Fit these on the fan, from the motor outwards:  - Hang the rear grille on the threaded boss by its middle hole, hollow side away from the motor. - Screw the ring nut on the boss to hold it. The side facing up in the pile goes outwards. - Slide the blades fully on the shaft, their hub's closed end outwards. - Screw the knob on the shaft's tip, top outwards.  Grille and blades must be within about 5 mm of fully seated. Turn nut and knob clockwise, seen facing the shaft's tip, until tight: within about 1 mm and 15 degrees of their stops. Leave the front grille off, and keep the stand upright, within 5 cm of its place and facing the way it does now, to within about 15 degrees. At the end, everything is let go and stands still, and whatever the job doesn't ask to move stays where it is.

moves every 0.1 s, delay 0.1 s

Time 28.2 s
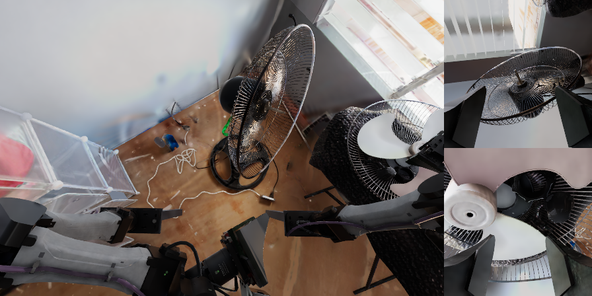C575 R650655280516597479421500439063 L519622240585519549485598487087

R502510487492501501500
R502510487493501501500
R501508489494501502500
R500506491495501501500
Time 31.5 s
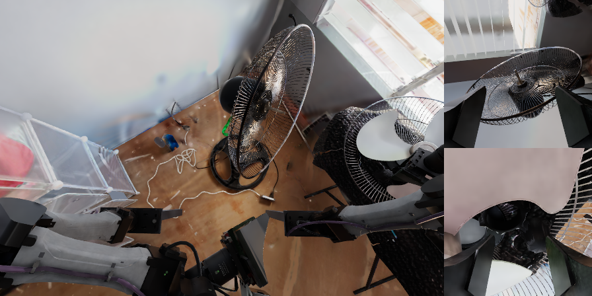C575 R646668270509594468424486436063 L519622240585519549485598487087

R522506503503500490500
R522505503503500490500
R522505503503500490500
R522505503503501490500
R522505503503501490500
R522505503503501490500
R522505503503501490500
R522505503503501490500
R522505503503501490500
R522505503503501490500
R522505503503501490500
R522505503503501490500
R500500500500500500500
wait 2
R502500501
R502500501
R502498502
R502496502
R501489505
R501483507
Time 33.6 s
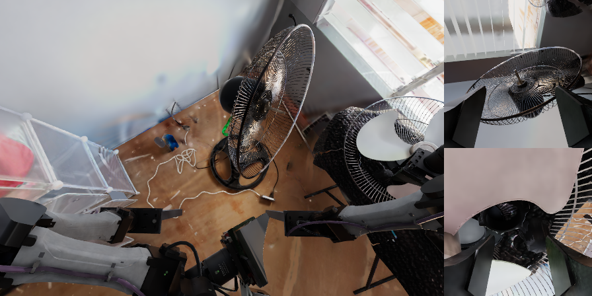C575 R645667270509594468425486436063 L519622240585519549485598487087

R500478509
R499476510
R498478509
R499480510
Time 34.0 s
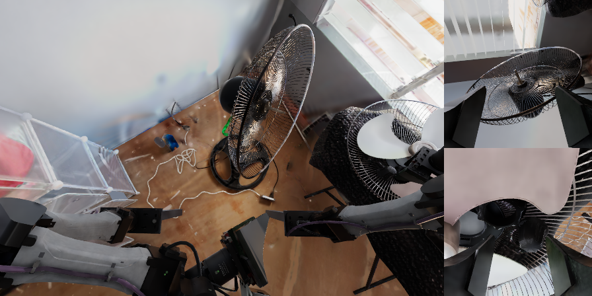C575 R645663271508594468425485436063 L519622240585519549485598487087

R500485508
R501488508502500498500
R502489508502500497500
R503490509502500497500
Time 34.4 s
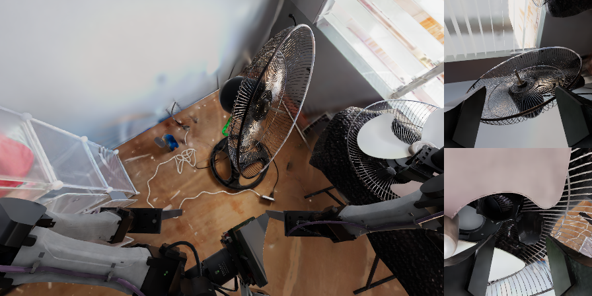C575 R644661270507594467425483436063 L519622240585519549485598487087

R504490509503500496500
R504490509503500496500
R503492508502500497500
R502493506502500497500
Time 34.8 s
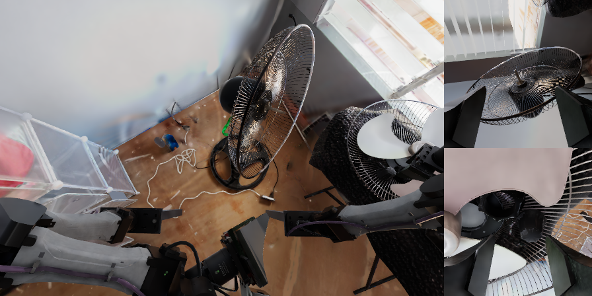C575 R645660272508594468425485436063 L519622240585519549485598487087

R502495503
R501497500
R501497500
R501497500
R501497500
R500497500
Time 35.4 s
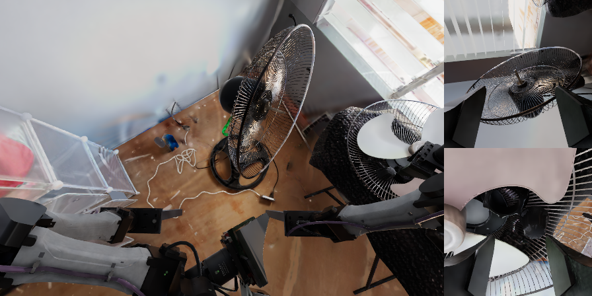C575 R645660273510594468425486436063 L519622240585519549485598487087

R500498500
hold
hold
hold
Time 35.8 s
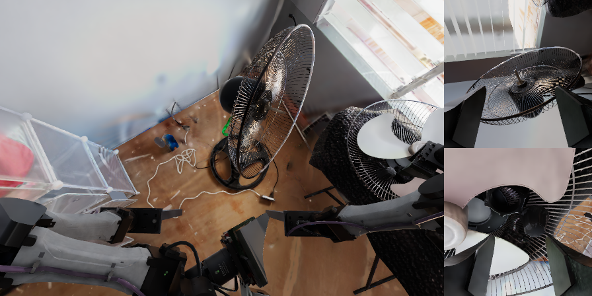C575 R645659273511594469424487436063 L519622240585519549485598487087

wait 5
R503502499500500499500
R505502500500500498500
R511502499501501495500
R517503499501501492500
R521508498501500491500
R523511497501500491500
R521514495501500492500
R519515494500500494500
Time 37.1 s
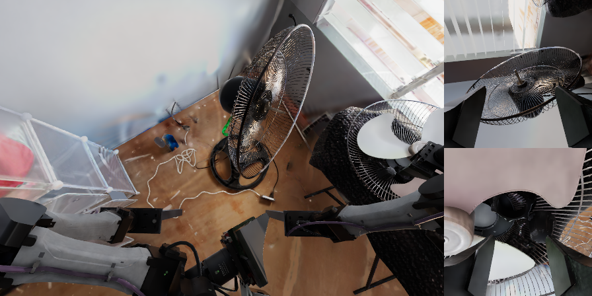C575 R648661273514594470423491436063 L519622240585519549485598487087

R516514495500499495500
R514510497500499496500
R512511496500498497500
R511512495499498497500
